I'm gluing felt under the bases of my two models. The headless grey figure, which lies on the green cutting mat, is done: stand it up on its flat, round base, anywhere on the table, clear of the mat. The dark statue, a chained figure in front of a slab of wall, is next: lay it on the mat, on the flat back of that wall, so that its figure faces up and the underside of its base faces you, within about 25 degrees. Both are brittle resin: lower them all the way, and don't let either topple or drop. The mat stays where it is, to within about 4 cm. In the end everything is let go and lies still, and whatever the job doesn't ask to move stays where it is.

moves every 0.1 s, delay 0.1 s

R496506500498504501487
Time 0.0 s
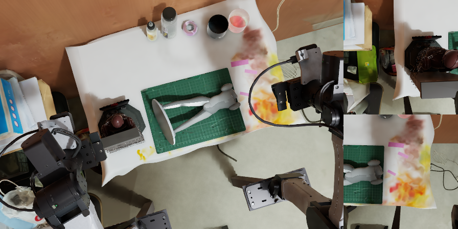C582 R574711299486588545595500530098 L443713262486588545595500530098

R493513500496508503487
R489521500493514505492
R486524501491518506500
R485524502491522507500
R485526503490524507500
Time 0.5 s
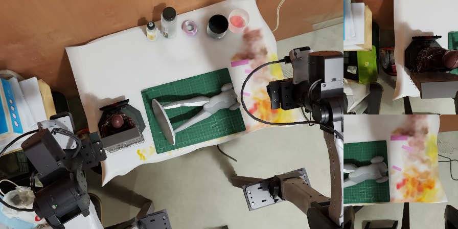C582 R570718298487591538598506519085 L443713262486588545595500530098

R486528503489526507500
R485528503489526508500
R485527503490527508500
R485527503490526508500
R484526503489526508500
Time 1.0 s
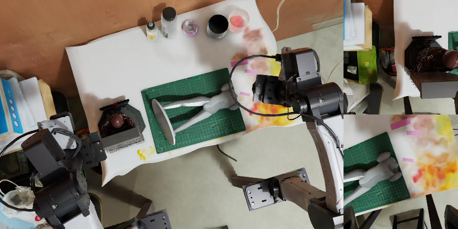C582 R564729298488595528598515490085 L443713262486588545595500530098

R483527503489525508500
R482527501488525508500
R482528500488524508500
R481527500488524508500
R480528499488524509500
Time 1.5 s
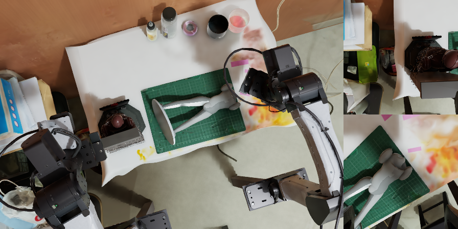C582 R559739300487598518590519460085 L443713262486588545595500530098

R479528499487523509500
R479529498487523509500
R479529499487523509500
R479529498487523509500
R478529498487523508500
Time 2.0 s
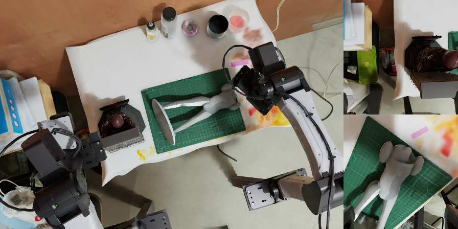C582 R552750300482598508573519434085 L443713262486588545595500530098

R479528498487522508500
R483520497490516506500
R486518497491514505500
R487516496492512505500
R488517495491511504500
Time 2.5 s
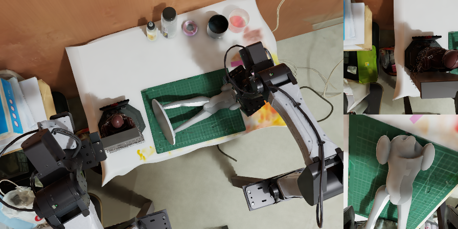C582 R547759301475597502555516418085 L443713262486588545595500530098

R490517494491509503500
R492511495493506502500
R494510493494504501500
R495510492494503501500
R495512491493503500500
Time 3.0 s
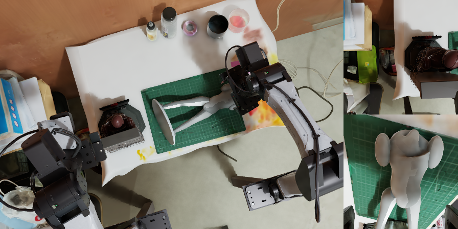C582 R544763302471596501546514413085 L443713262486588545595500530098

R496514490492503500500
R496513490493503500500
R497510491494502500500
R497506492495501500500
R498505493495500500500
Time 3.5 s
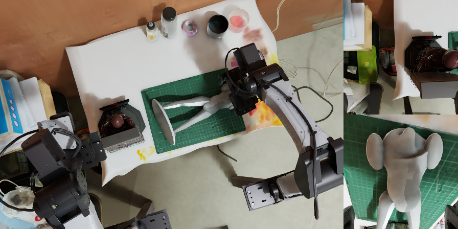C582 R543766301470595498543512410085 L443713262486588545595500530098

R498504492495500499500
R498504492495500499500
R499503492496500499500
R499502493496500499500
R500501494
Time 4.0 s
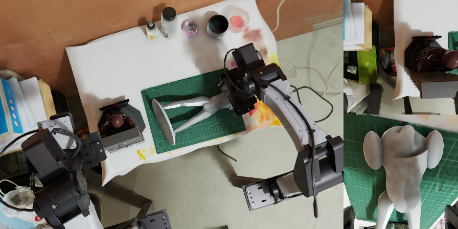C582 R542766300470595497543510410085 L443713262486588545595500530098

R501501495
R501500497
hold
hold
hold
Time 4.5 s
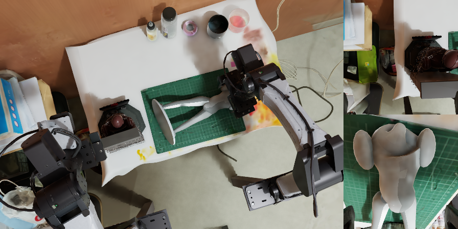C582 R543767299471596494543507410085 L443713262486588545595500530098

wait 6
R494509500502500500500
R488519499504500499500
R488519499504500499500
R490523500503501498500
R493522505504502499500
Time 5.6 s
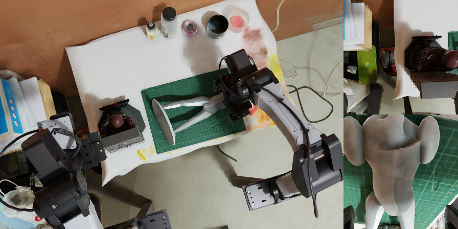C582 R539770297471595494544508411085 L443713262486588545595500530098

R495525505503502498500
R497521503503502498500
R497517505503501498500
R498515505503501499500
R499516504
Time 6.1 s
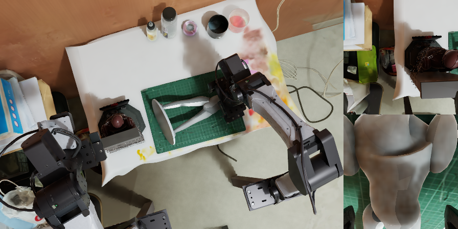C582 R537776297471596496543509410085 L443713262486588545595500530098

R500516502
R499516502
R499515502
R500513502
R501511501
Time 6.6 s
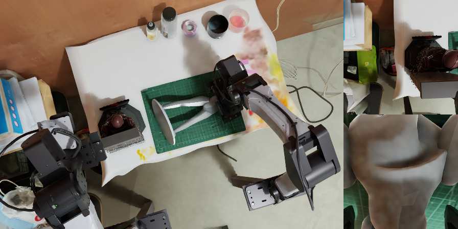C582 R535780297470595497543510410085 L443713262486588545595500530098

R502508501
R502507501
R503507500
R503507500
R503506500
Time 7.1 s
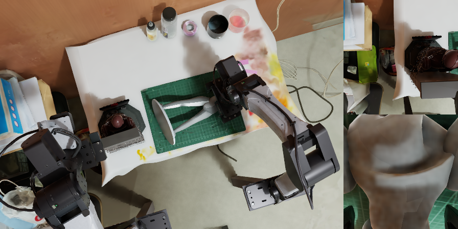C582 R535781298471596497543511410085 L443713262486588545595500530098

R502503500
hold
hold
hold
hold
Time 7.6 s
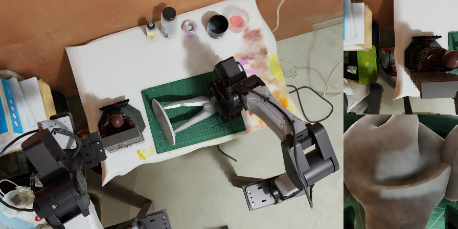C582 R536783298472596498543510410085 L443713262486588545595500530098

R500500500500500500460
R500500500500500500460
R500500500500500500460
R500500500500500500460
R499500500500500500460
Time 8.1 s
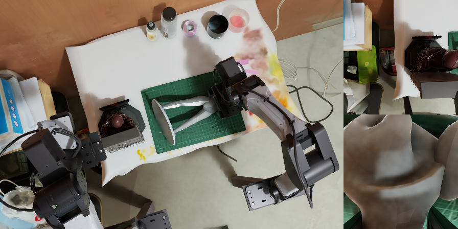C582 R536783298472596498543510410053 L443713262486588545595500530098

R499500500500500500460
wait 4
R500486500502498499490
R500472500505497499490
R501455502510493497490
R502441505515490495490
R500438511520487496490
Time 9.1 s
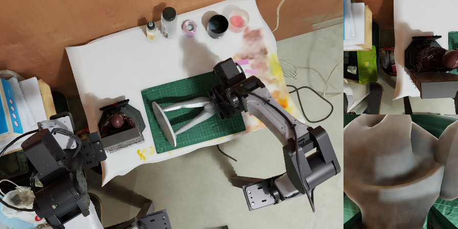C582 R537779297477597500546511412053 L443713262486588545595500530098

R498441515523485497490
R498449515524484496490
R498452516524483495490
R496450518525483496490
R494446521527483497490
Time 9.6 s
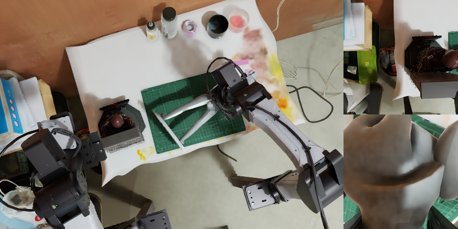C582 R537765298484597518562524425053 L443713262486588545595500530098

R492443523529483498490
R490441524530483499490
R486439526531483500490
R483437528531483501490
R479435529532483502490
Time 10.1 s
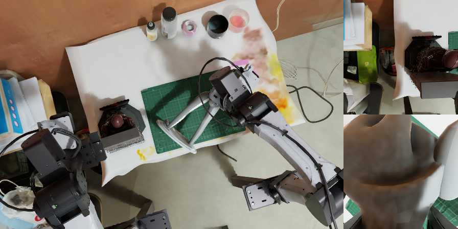C582 R536754301486592537579533448053 L443713262486588545595500530098

R477433530533483502490
R475432530534483503490
R474430530535483503490
R473428530535484504490
R472426530536484505490
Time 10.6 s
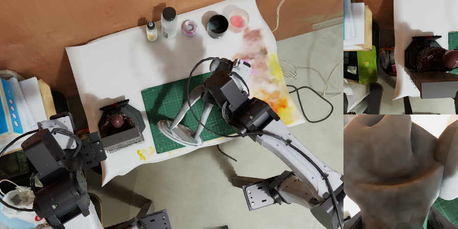C582 R530743306481581555590538476053 L443713262486588545595500530098

R478435525529489506490
R476434525530489507490
R474432524531488506490
R468428525535486506490
R475435522530490508490
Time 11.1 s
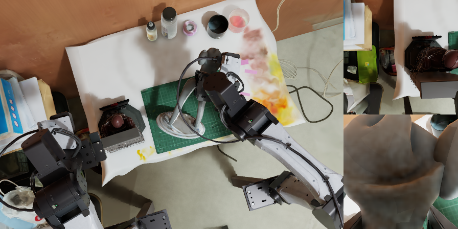C582 R523735311472569567593536501053 L443713262486588545595500530098

R474435522530489508490
R471438522531489507490
R465438522533487506490
R459441521535486506490
R457443520535485506490
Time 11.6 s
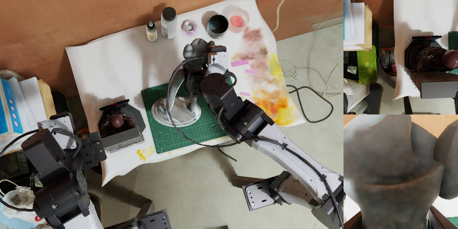C582 R513726316461552576592531525053 L443713262486588545595500530098

R455445519536485506490
R452443518536484507490
R449445516536484507490
R448447515535484508490
R460445511530488509490
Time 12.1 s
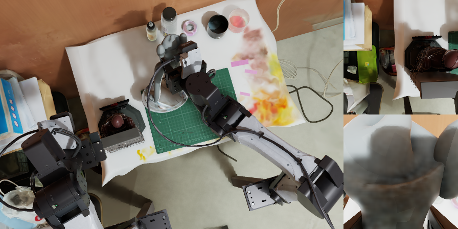C582 R497727321450536578586515549053 L443713262486588545595500530098

R461444512527489511490
R459441513526490512490
R467436513524493514490
R471437510522493514490
R470442511520494513490
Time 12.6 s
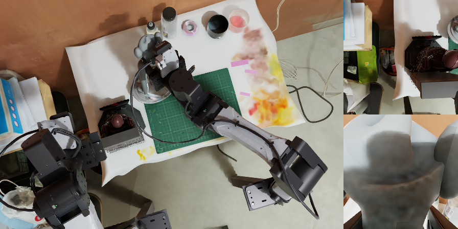C582 R485732324442530576580503560053 L443713262486588545595500530098

R462447516519494513490
R460452517518495513490
R459457516516495513490
R459457517515496514490
R465450516515497515490
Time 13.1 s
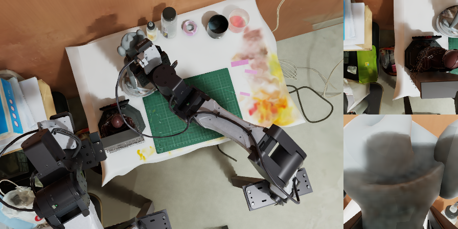C582 R472738329439528574577498564053 L443713262486588545595500530098

R466449515516497517490
R466451515516497518490
R471460513515498518490
R479468510514498517490
R489477505512498513490
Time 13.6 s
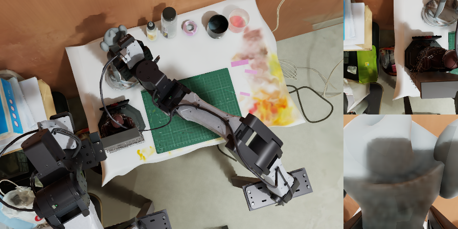C582 R461740333436521574575498566053 L443713262486588545595500530098

R494485504509499511490
R496486503508499509490
R497490502507499507490
R498495501505499505490
R498494501505498504490
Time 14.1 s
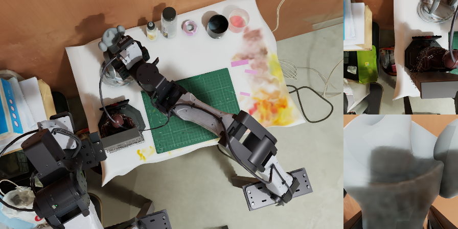C582 R459741334435514575575500566053 L443713262486588545595500530098

R498498501504498503490
R498501501504499503490
R499501501504499503490
R499504501503499502490
R499506501
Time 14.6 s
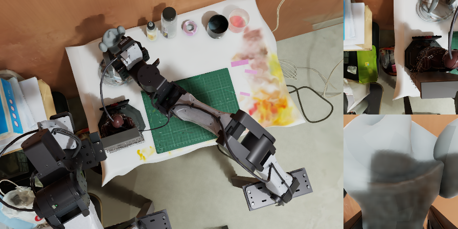C582 R459741334435511575575500566053 L443713262486588545595500530098

R499509501501499500490
R499512501
R500512501
R500511500
R500511500
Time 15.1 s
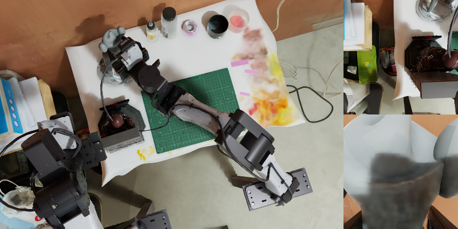C582 R458741334434509575575500566053 L443713262486588545595500530098

R500511500
R499511500
R499511501
R499511501
R500511501499499497490
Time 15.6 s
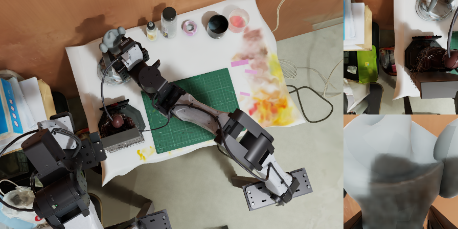C582 R458742334434508575575500566053 L443713262486588545595500530098

R500510500499499497490
R501510500498499497490
R501510500498499497490
R501509500498499497490
R501509500498499497490
R500509500498499497490
R500509500498499497490
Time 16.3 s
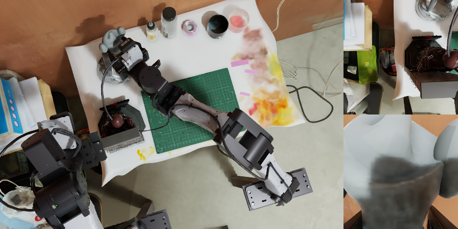C582 R458742334434507575575500566053 L443713262486588545595500530098

R500509500498500497490
R501508500
R501507500
R501507500
R501507500
R501507500
R500507500
R501507500
R501506500
R501506500
R501506500
R500506500
R501506500499500498540
R501506500499500498540
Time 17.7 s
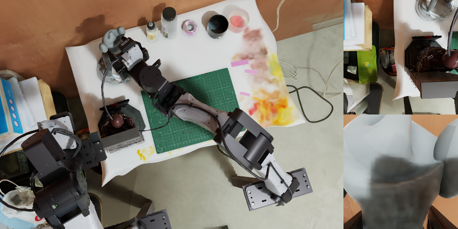C582 R458742334434508574575500567056 L443713262486588545595500530098

R500504500499500499533
R499475503505501507500
R497447506510502514500
R496440507512502516500
R496441507512502516500
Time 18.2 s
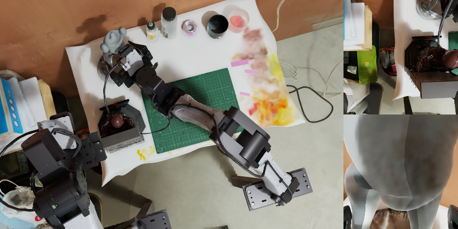C582 R460759332435527571573496568091 L443713262486588545595500530098

R496441507512502515500
R497444505510501514500
R506453493508500511500
R516468481506500508500
R525483471503499504500
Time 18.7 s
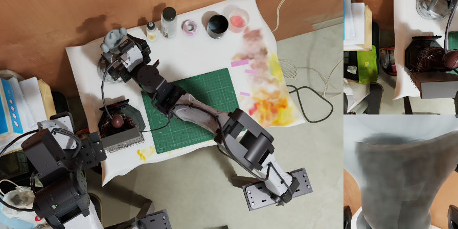C582 R460745333434515574575498567091 L443713262486588545595500530098

R528492466501497502500
R522495469500496501500
R523490471498493499500
R524486471497489497500
R526488471495487495500
